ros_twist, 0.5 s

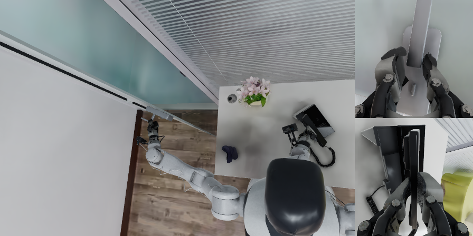R 382 -95 149, 79 -24 -57, 22 -76 62, 9. L 384 807 248, 89 37 -26, 25 10 96, 23. Camera 151 -3 1591, 17 42 -89, 9 -91 -41

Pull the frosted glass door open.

right_twist: {linear: {x: 0.000, y: 0.000, z: 0.000}, angular: {x: 0.00, y: 0.00, z: 0.00}}
right_gripper: {position: 0.000}
left_twist: {linear: {x: 0.000, y: 0.000, z: 0.002}, angular: {x: 0.00, y: -0.02, z: 0.02}}
left_gripper: {position: 0.050}
